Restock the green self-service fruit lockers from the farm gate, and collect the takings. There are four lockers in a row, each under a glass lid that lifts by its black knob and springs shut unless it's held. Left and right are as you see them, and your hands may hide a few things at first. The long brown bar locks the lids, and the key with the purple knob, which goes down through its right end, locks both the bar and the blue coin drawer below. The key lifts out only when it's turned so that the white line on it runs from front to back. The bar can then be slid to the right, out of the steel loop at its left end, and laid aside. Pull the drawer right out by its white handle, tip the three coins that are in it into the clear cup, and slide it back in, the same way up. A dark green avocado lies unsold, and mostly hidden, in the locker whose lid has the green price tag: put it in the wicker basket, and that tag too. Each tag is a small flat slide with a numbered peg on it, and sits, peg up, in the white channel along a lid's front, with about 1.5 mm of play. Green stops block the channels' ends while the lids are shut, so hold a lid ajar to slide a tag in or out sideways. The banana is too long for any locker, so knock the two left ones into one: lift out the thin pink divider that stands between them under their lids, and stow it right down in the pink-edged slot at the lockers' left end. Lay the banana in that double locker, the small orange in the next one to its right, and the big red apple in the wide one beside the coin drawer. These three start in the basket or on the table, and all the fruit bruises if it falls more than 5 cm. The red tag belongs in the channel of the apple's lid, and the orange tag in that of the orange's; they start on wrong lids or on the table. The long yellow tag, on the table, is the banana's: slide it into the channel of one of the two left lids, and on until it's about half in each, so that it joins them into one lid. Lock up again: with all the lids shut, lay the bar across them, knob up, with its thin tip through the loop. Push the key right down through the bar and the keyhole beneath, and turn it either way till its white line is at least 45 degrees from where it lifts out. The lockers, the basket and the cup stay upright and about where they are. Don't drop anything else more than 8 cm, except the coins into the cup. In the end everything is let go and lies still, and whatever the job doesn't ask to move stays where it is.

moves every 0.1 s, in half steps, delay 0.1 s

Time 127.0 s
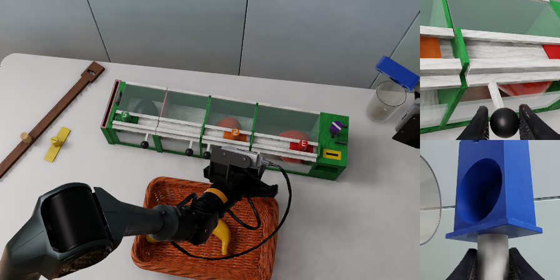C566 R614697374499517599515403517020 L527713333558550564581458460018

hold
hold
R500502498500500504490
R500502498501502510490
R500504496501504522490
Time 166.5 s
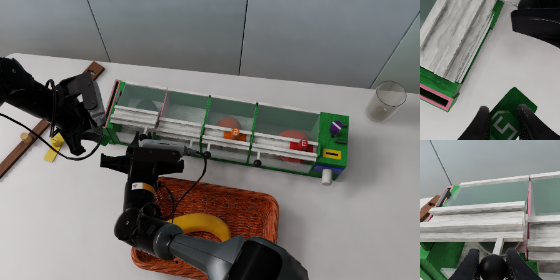C566 R463706347489535593597525501018 L443700344543590499532484406016

R498534496497496494500
R496530496497496494500
R496532496497496494500
R495532495497496494500
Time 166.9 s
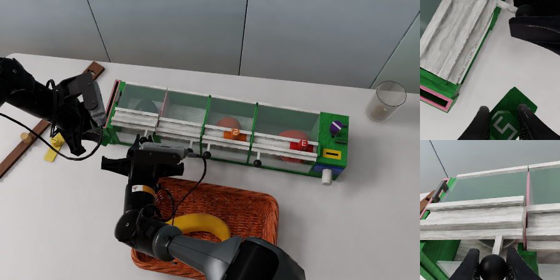C566 R463709347490536593597526501018 L443700344543590499532484406016

R495532495495494495500
R496526496497494494500
R496522496497494494500
R495522495497494494500
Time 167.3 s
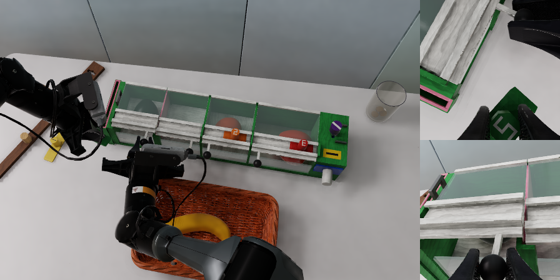C566 R463711346490537593597526501018 L443700344543590499532484406016

R495520495497494494500
R495520495497494494500
R495520495497494494500
R496518496497494494500
R496514496497496494500
R496510496497496494500
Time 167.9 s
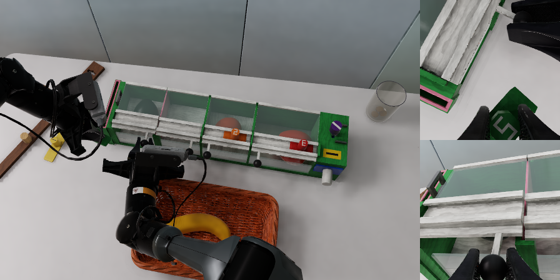C566 R463712346489537592597526501018 L443700344543590499532484406016

R498506498499496494500
R498504500499498494500
hold
hold
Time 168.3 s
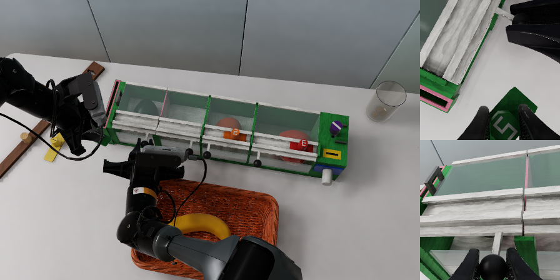C566 R463713346489538592597525501018 L443700344543590499532484406016

hold
hold
hold
hold
